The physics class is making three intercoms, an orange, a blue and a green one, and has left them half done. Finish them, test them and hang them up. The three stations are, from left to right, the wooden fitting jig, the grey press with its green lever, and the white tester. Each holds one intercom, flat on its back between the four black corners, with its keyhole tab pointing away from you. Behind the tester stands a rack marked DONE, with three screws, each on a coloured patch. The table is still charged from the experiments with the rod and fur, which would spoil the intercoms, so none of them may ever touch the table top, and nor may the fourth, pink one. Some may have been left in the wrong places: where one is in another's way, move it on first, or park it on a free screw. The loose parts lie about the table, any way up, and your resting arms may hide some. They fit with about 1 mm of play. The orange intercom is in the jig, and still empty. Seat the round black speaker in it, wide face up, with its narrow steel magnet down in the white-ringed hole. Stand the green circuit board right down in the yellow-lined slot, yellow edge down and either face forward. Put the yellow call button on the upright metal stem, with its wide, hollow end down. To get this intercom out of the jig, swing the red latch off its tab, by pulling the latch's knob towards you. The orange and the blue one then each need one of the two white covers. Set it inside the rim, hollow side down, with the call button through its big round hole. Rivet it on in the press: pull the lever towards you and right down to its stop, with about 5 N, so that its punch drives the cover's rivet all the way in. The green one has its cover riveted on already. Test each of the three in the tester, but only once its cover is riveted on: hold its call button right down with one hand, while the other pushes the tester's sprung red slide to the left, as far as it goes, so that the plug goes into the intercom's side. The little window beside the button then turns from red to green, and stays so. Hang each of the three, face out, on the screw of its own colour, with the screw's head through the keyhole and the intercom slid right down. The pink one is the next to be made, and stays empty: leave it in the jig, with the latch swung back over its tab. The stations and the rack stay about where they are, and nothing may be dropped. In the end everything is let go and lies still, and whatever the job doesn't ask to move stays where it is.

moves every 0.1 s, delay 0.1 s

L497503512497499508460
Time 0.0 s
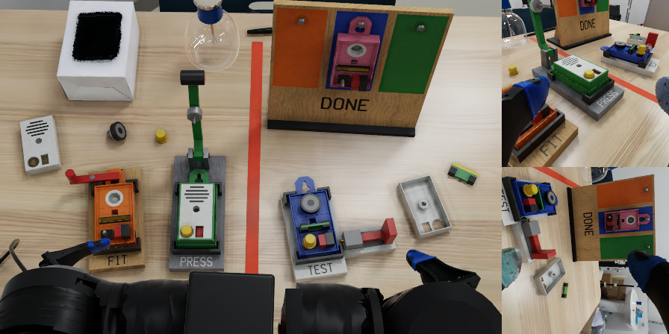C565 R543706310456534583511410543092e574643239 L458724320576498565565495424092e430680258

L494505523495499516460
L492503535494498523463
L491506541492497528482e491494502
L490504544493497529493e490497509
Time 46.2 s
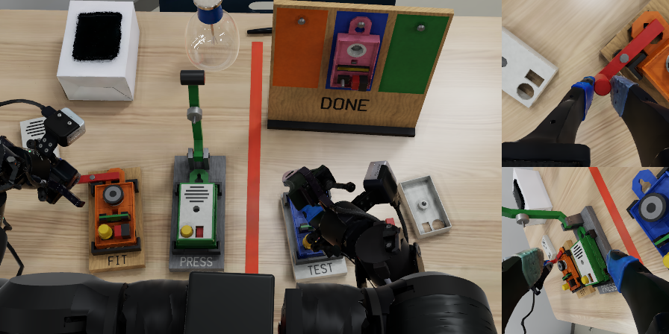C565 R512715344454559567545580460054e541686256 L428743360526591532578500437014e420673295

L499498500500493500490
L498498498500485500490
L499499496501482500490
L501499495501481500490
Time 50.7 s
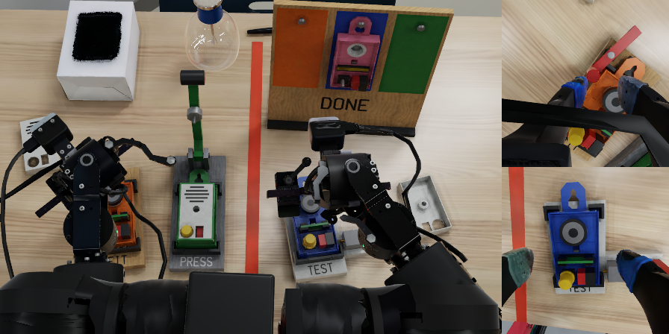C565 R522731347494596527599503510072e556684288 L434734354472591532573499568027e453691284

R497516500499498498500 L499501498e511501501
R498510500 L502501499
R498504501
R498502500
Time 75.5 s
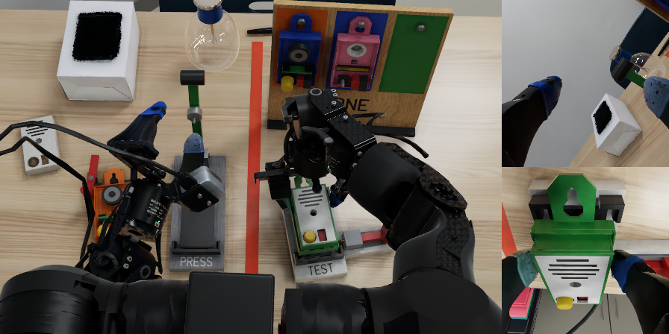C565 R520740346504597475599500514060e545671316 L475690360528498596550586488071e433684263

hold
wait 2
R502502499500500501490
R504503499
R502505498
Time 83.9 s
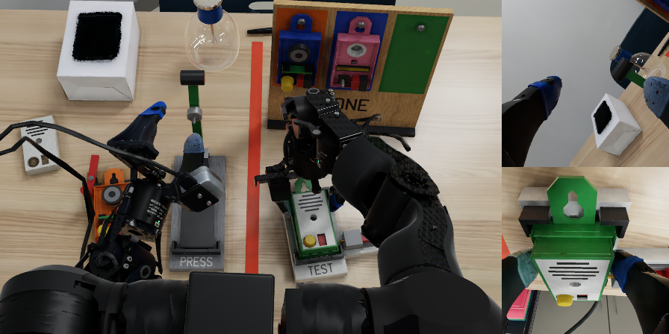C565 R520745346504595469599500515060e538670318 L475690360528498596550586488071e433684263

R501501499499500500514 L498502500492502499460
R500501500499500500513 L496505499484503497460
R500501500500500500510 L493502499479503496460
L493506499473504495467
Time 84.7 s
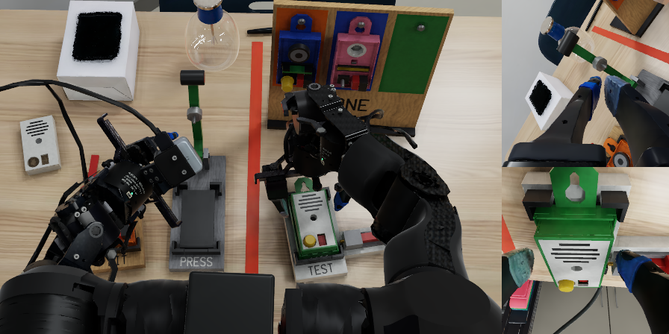C565 R520739345504595468599501515065e544669317 L475699356544547577551558436004e427681268

R539472496518489506460 L531535473482518499500
R550484492524486508468 L538536471485518500500e495499517
R557495484524486507480 L544533473485513501500e504505521
R557498483524486507494 L545532476484509504500
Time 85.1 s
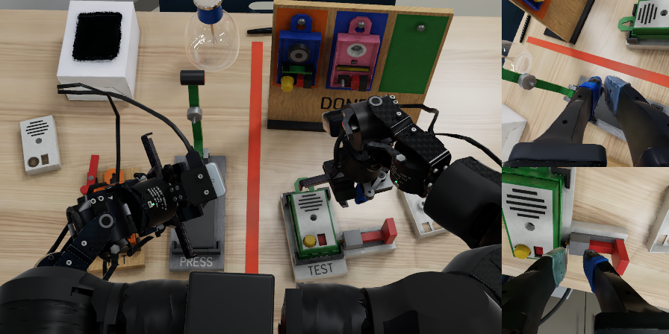C565 R536730344498600494595503530009e568665306 L488713344559563550533538413004e427682273

R549507486521487506500 L552525481482503504500
R546516486517489505500 L559521482480499504500
R526525490509494503500 L563516485480497504500e552516530
R514531493 L563515487480495505500e553509533
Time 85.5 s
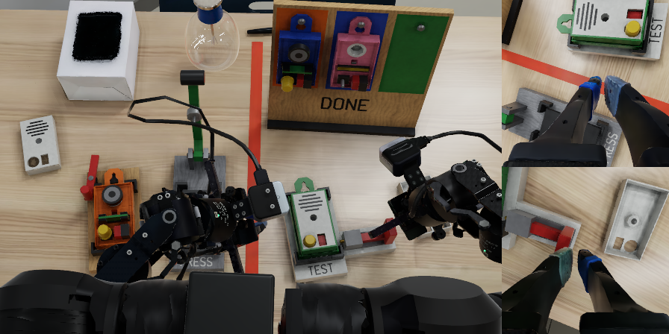C565 R554734339488597521588501547003e583657288 L505726335553580529529515405004e440688281

R502520498 L544516493487498504500
R498508498 L530517497493500501500
L512512499497499500500
L505504500
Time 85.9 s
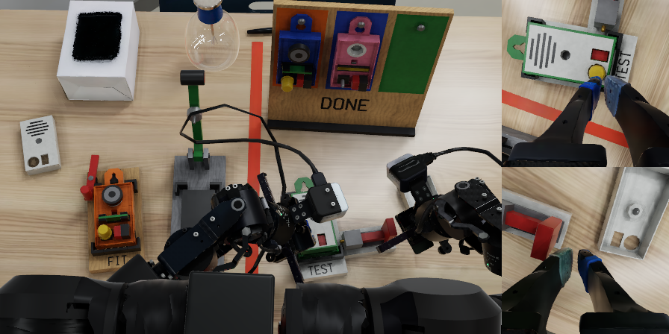C565 R556740337488597522588500547003e583659287 L519734331547587515532500405004e453690288

L504498500
L502499500
L502499500
L502499500
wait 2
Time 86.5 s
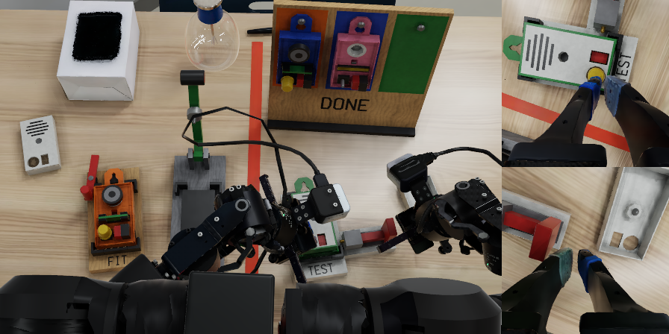C565 R556740337488597522588500547003e583659287 L520734331547587515532499405004e454690289

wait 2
L501505501
L502511502
L501514503
L501514504e498497510
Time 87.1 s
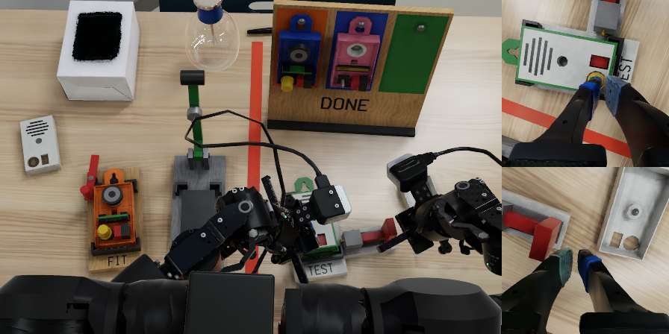C565 R556740338488597522588500547003e583659287 L521736332548586516533499405004e454690289

R496500499 L500508503e496497511
R491500498 L496504502
R488500499 L494504501
R487499500501499500500 L494504501
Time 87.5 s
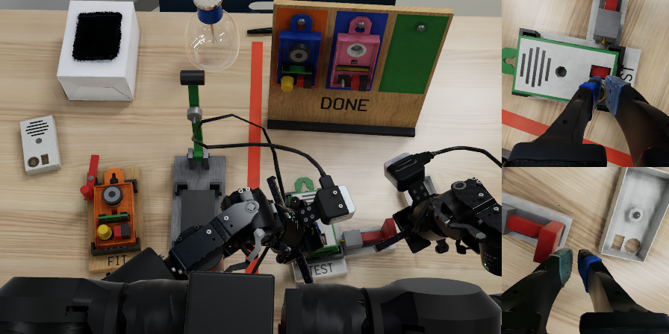C565 R555740338488597523588500547003e582659287 L523738332550585516532499405004e454690292

R487499500 L494504500
R485499498 L494505500e494497507
R485500498 L495504500e494497508
R486500498 L495503500
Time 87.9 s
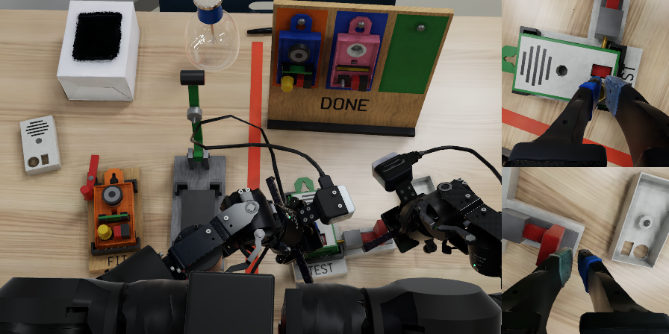C565 R552740338489597523588498547003e582660288 L523738333549585516533499406004e453689292

R488500498 L497502500
R492500498 L498502500
R495500499 L498502499
R496500499 L498502500
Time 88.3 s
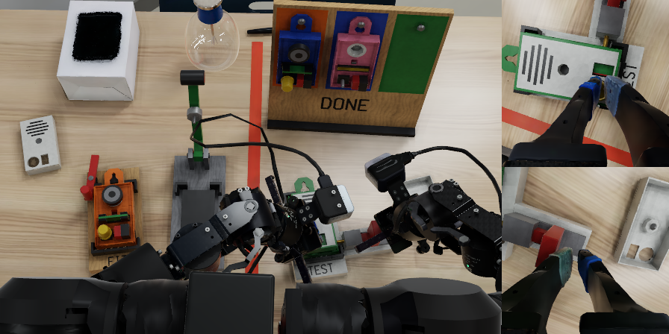C565 R549740338490597524588498547003e581661288 L523738333549586516532500405004e453689293

R496500498 L498502500
R496500498 L498502500
R505499501 L498502500
R515499503 L498501500
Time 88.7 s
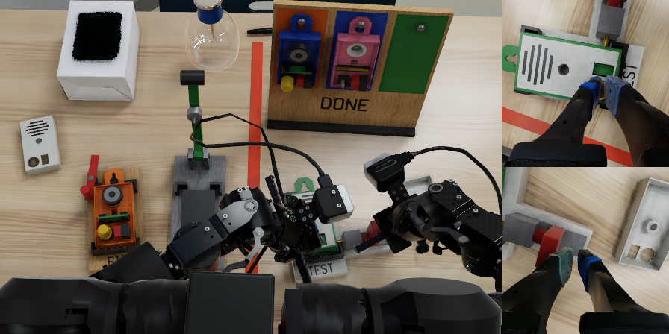C565 R549740338489597524588498547003e581661288 L523738333549586516532499405004e453689294

R514499502 L498501500
R517499503 L498501500
R517499503 L498501500e496497507
R516499504 L498501500e495497507
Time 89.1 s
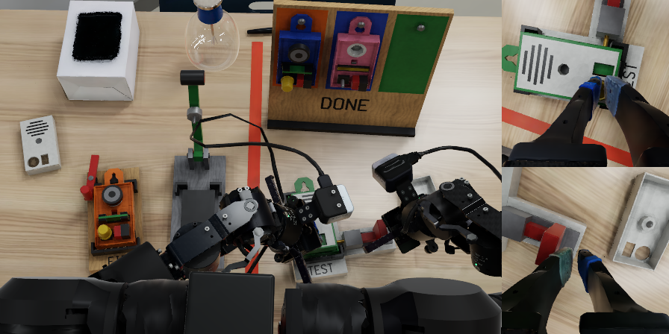C565 R552740338487597522587500549003e582660288 L523738333549586516532499405004e452689294

R512498503 L498498500
R506498502 L498495499
R505498502 L498492499
R505499502 L502490499
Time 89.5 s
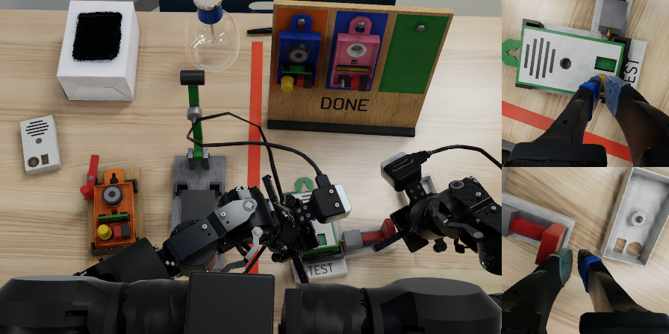C565 R555741338488597522587500549003e582660287 L521738333547587516532500405004e451688295

R505499502 L505488500
R504498502 L506486500
R504498502 L507488501500501497500e498497506
R503499501 L509490501501501496500e499497506
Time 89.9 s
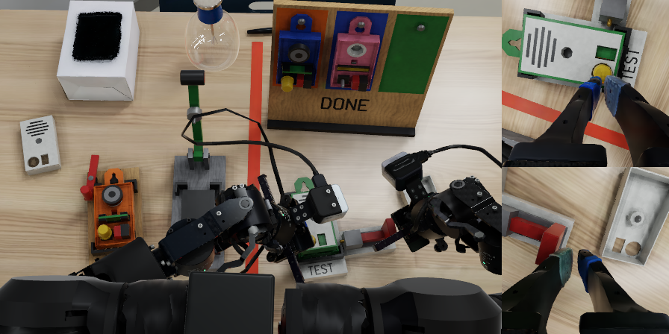C565 R555740338488597522588500548003e582659287 L519737332544588515533500406004e450688295

R502500501 L509491502502501496500
L510491501501501496500
L511491501501501496500
L511491501501501495500
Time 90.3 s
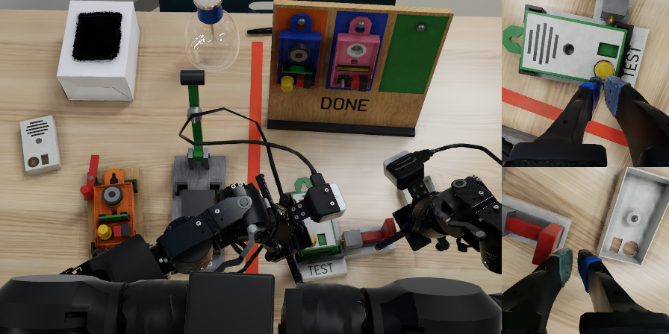C565 R555740339488597523588499548003e582659287 L518737332544589515533500406004e449687297

L509493500501501496500
L506495500
L504497500
L502498500
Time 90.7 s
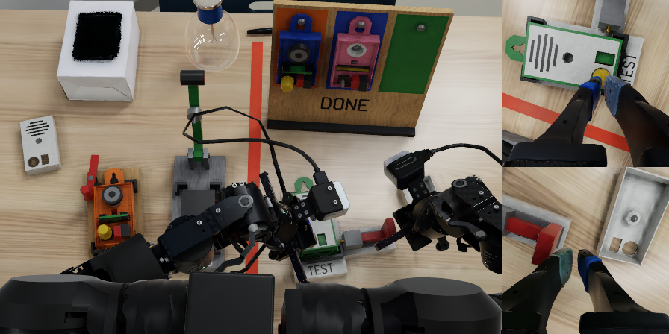C565 R556740339488597523588499548003e582659287 L520735333546587516533500405004e449687297

hold
hold
hold
hold
R501484502501501500540 L496490498
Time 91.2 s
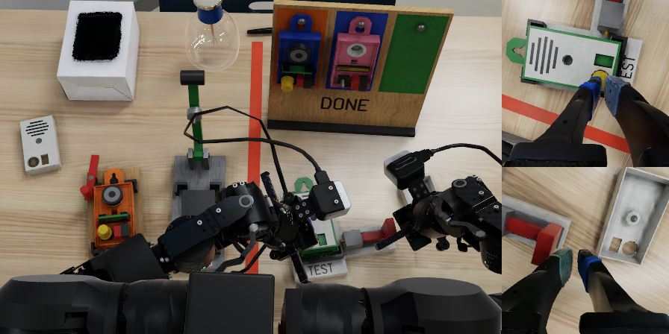C565 R556740339488597523588499548003e582659287 L520735333547587516532500405004e449687297

R502469503502501501540 L492480497
R484463522512506503540 L477480491502503494500
R463467536520511505537 L463485486504506488500
R450469540523512507524 L449495479503507487500
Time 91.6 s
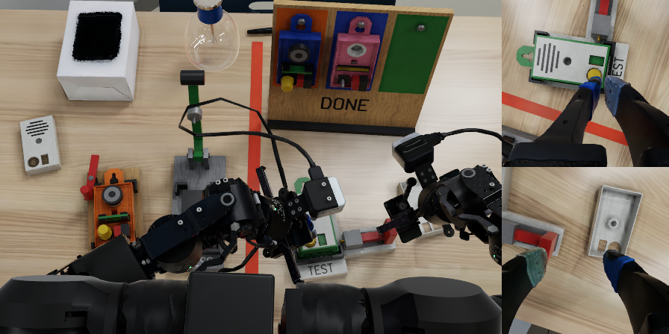C565 R554730345490594534592495540055e584656286 L518725330556581516527500404004e442686294

R450469540524512507510 L445500477503507487500
R452468541524513507500 L451503479502505490500
R452467541524513507500e469537514 L457505482501504494500
R452468541524513507500e460541514 L474505489500503498500
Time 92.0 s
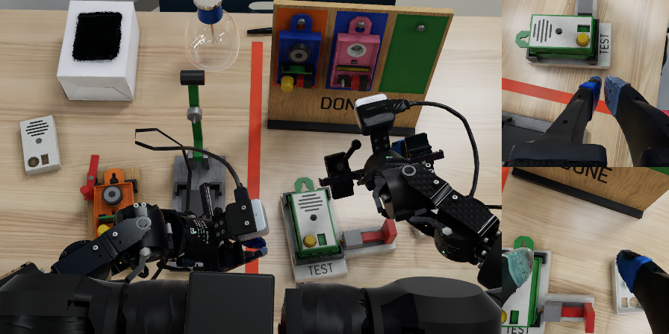C565 R536717362494575566598491519072e577666291 L502722323574566513518500402004e422678284

R453473537522514509500 L486506495
R459479533519513507500 L496503498e495494505
R463482531516513508500 L498502499e495494506
R476493527510508506500 L496502500
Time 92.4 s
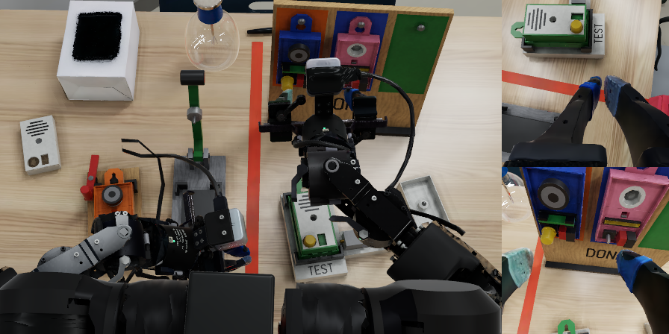C565 R519703379502547588600495500072e557681295 L498723321575565512516499401004e418674283

R487502524504504504500 L497501503
R499506517e477504502 L498501500
R499501511e480505498
R499504502
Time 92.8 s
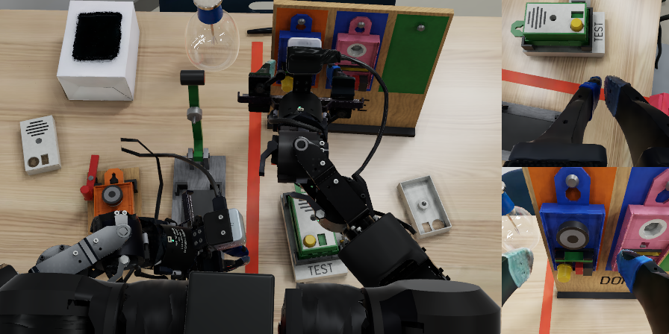C565 R515702388506540591600499494072e544685297 L498723321574566512516499401004e417674283

R500506498 Le497496505
R499504498 Le498497504
R499504498
R499503499
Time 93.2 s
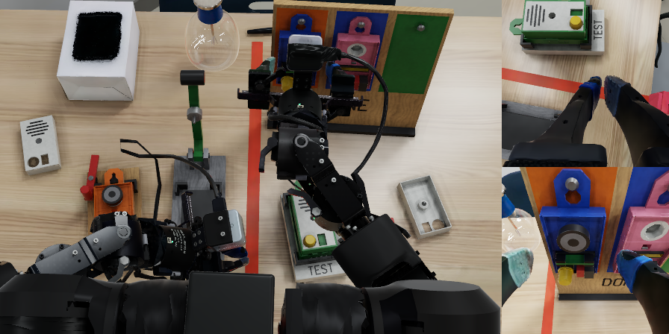C565 R515702389506541591600500493072e542686297 L497723321574566512516499401004e417673284

hold
hold
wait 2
R499502506
R499504511
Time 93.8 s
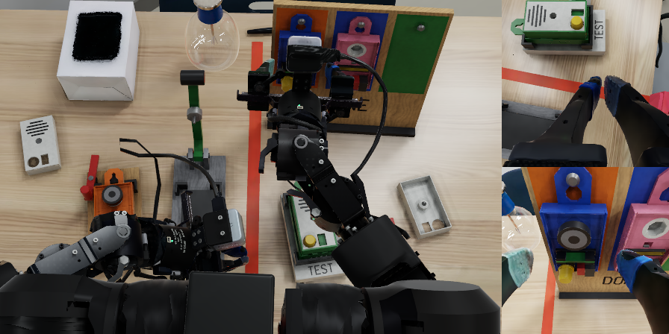C565 R515703388506541591600500493072e542686296 L497723321574566512516500401004e417673284

R499502514501500501500
R500498511e489500503
R501499509e490500502
R501501508
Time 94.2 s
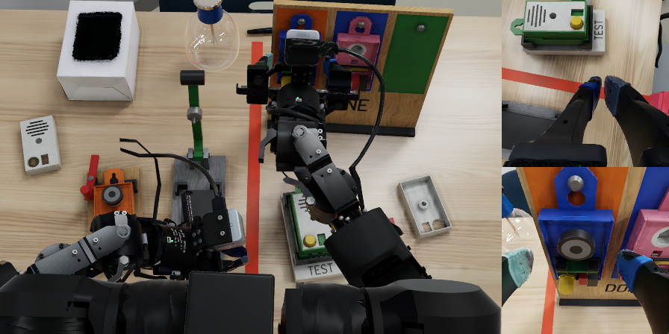C565 R514705393505541591600501494072e539686298 L497723321574566512516499401004e417673284

R502503508
R501498509
R500497509
R500498507
